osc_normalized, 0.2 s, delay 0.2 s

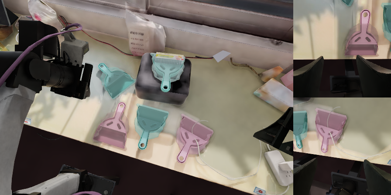R 277 -289 250, 48 28 -83, -6 -94 -34, 81. L 276 289 239, 46 1 -89, 1 -100 -1, 56. Camera 101 14 702, 41 12 -90, 28 -96 0

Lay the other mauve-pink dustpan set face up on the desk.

[0.000, 0.000, 0.000, 0.000, 0.000, 0.000, -0.89, 0.002, 0.002, -0.001, 0.000, 0.000, 0.000, -0.28]
